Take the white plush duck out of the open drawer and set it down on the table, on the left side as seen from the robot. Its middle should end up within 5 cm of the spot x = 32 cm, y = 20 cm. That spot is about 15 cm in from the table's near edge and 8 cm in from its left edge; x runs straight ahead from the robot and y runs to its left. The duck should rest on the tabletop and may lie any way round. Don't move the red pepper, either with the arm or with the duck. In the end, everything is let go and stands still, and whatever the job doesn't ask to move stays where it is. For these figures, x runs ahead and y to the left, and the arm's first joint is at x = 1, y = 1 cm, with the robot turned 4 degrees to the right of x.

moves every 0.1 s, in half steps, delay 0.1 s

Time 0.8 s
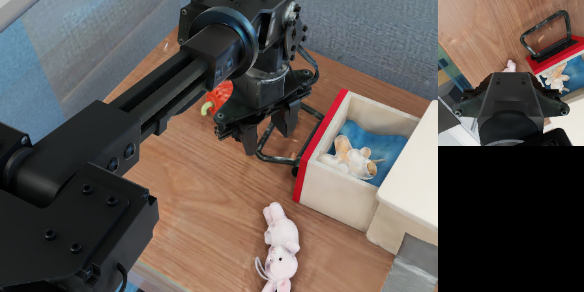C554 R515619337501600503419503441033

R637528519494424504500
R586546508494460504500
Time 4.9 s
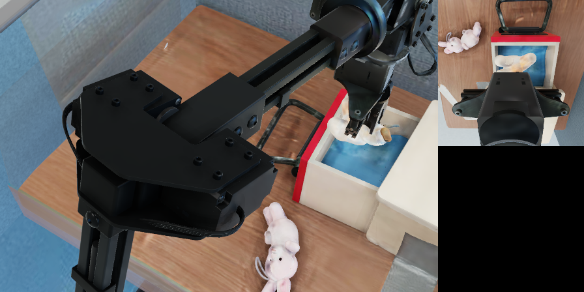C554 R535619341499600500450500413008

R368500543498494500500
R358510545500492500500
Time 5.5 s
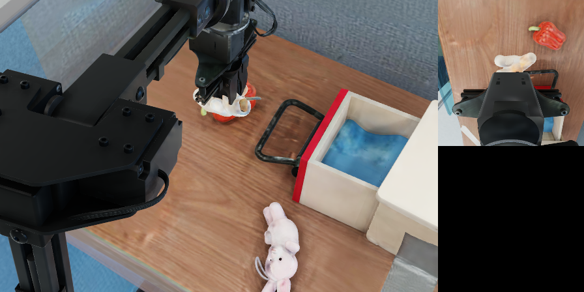C554 R499622353498600501449500414008

R385584528496492500500
R397600521496492500500
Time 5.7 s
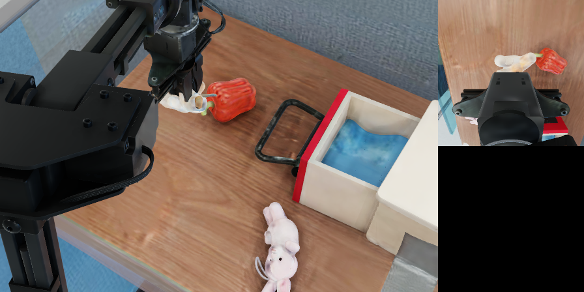C554 R488627357498600503449502414008

R428592510494494500500
R454576500492494500500
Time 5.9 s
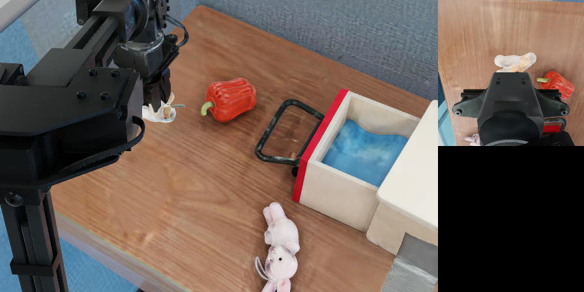C554 R480636360498600503450501413008

R478556497496496498500
R488542495
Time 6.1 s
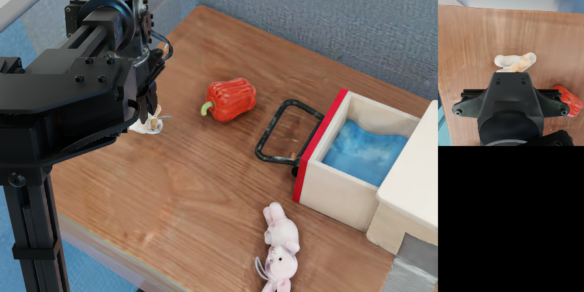C554 R476642360497600502451501413008

R492526494
R494516494
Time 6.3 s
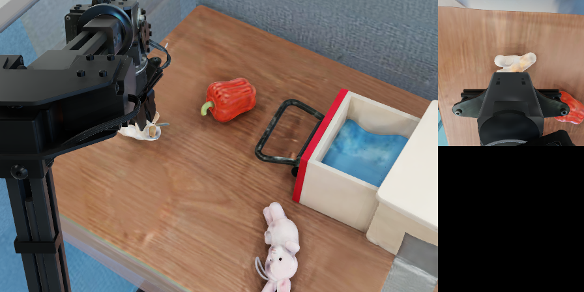C554 R476644361497600502451501413008

R494510496
R494510496
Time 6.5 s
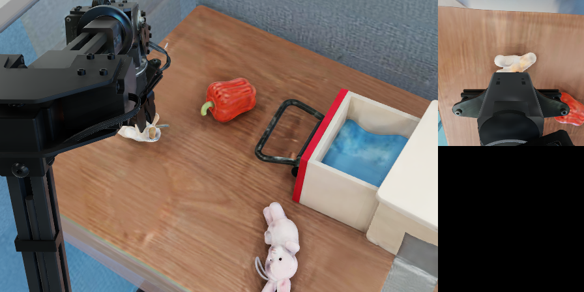C554 R476645360497600502451500413008

R494510494
R496508496
R496510496
R494508496
R494508496
R496508496
R496508496
R494508496
R494508496
R496508496498500500530
R496506496498500500530
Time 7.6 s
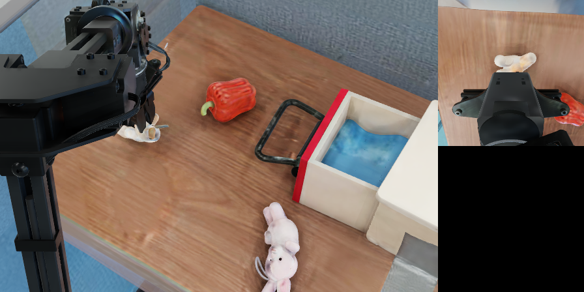C554 R476645360497600502451500413014

R496504496498498498518
R496504494
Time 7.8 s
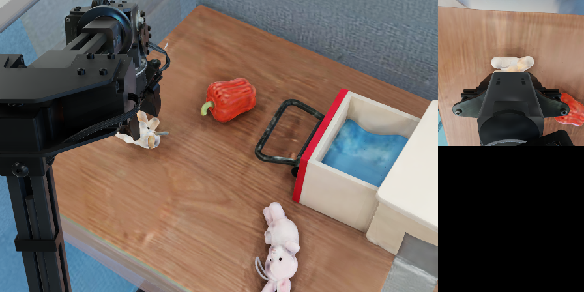C554 R476645360497600502451500413036

R494494494
R496482496
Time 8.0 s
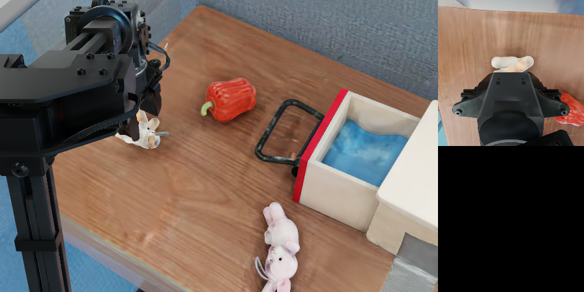C554 R476645360497600502451500413037

R496454496
R494424498
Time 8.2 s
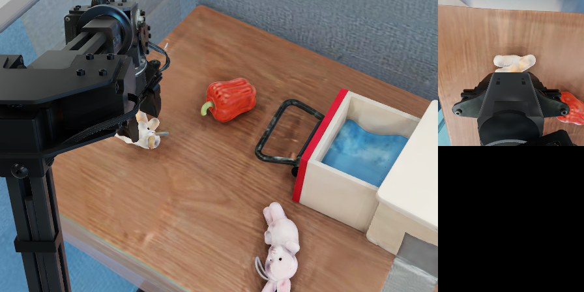C554 R476643359497600499451498413037

R494414506
R496418506
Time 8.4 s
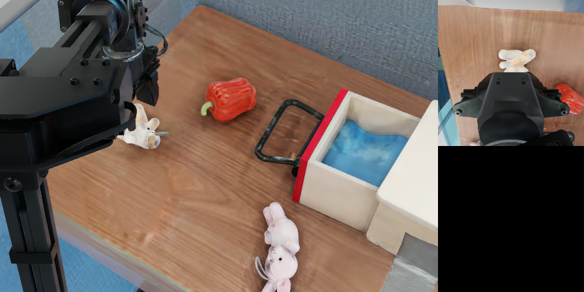C554 R475636359497600498451497413037

R496454502
R496484502
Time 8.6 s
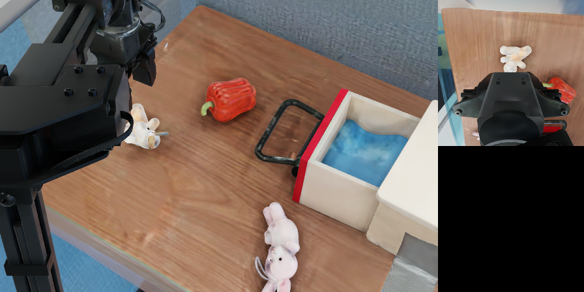C554 R475629359497600499452498412037

R496498500
hold
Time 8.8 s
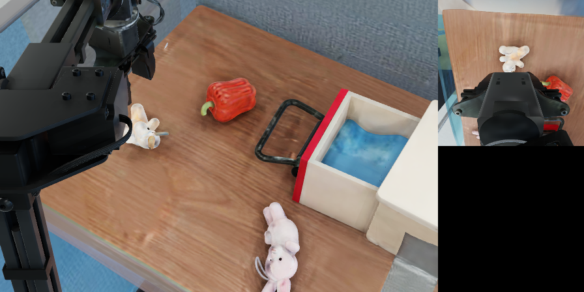C554 R475627359497600500452499412037

R496500500
R496500500
R496500500
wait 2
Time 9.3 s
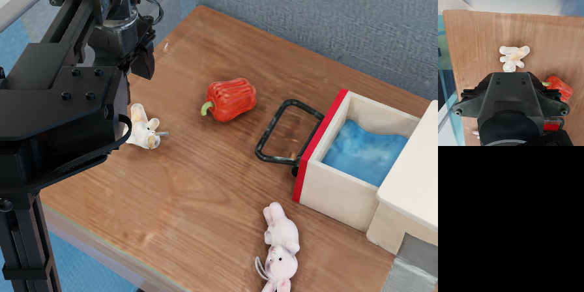C554 R475627359497600500452499412037

hold
hold
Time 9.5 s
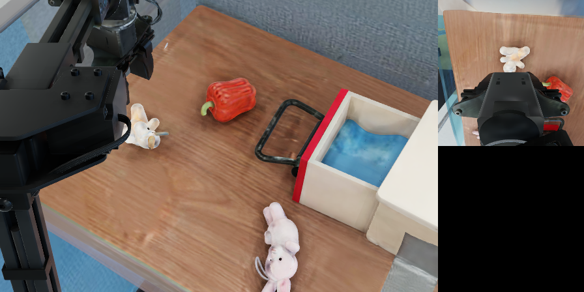C554 R475627359498600500452499412037

hold
hold
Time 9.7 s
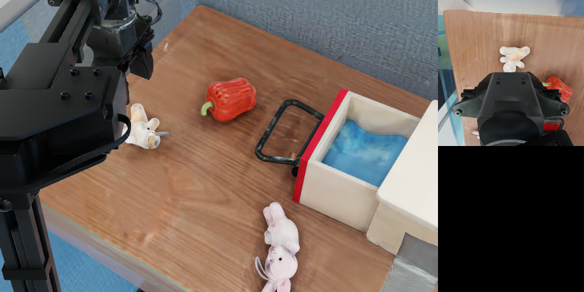C554 R475627359498600500452499412037

hold
hold
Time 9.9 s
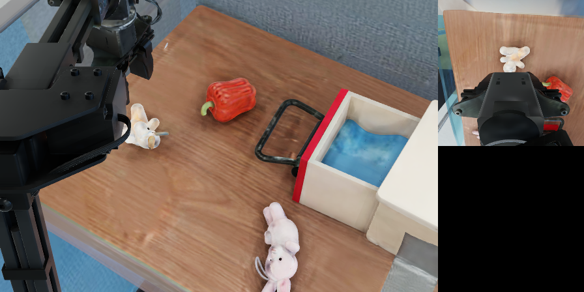C554 R475627359498600500452499412037

hold
hold
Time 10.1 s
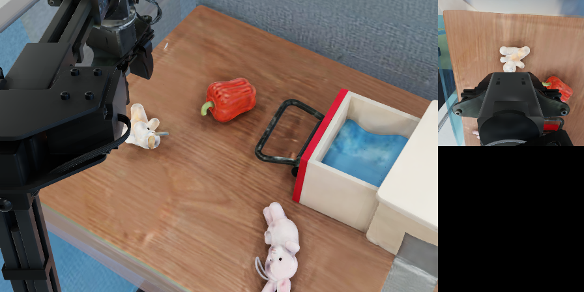C554 R475627359498600500452499412037

hold
hold
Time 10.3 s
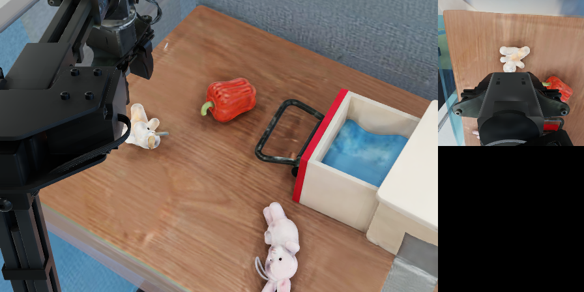C554 R475627359498600500452499412037

hold
hold
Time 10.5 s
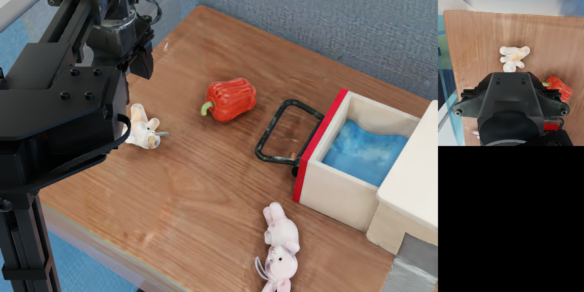C554 R475627359498600500452499412037

done
